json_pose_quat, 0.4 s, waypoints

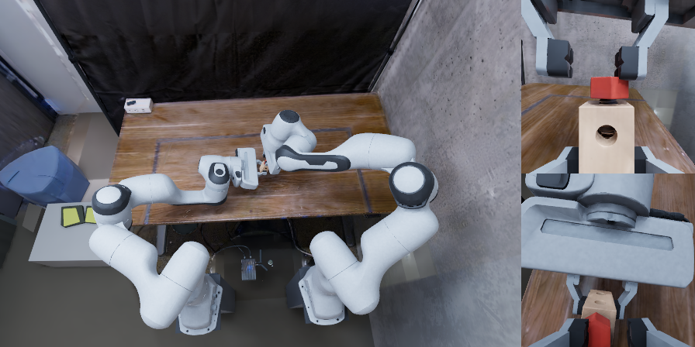R 494 -58 205, -2 27 -96, 99 14 2, 27. L 483 -47 139, 0 -97 -26, -100 -2 6, 29. Camera -108 5 1221, 46 -3 -89, -7 -100 0
{"right": {"position": [0.494, -0.058, 0.205], "rotation": [0.099, -0.648, -0.749, -0.097], "gripper": 0.027}, "left": {"position": [0.483, -0.047, 0.139], "rotation": [0.442, 0.578, -0.544, 0.419], "gripper": 0.029}}

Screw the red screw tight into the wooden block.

{"right": {"position": [0.467, -0.061, 0.184], "rotation": [0.113, -0.634, -0.761, -0.078], "gripper": 0.000}, "left": {"position": [0.481, -0.047, 0.143], "rotation": [0.444, 0.577, -0.543, 0.419], "gripper": 0.019}}
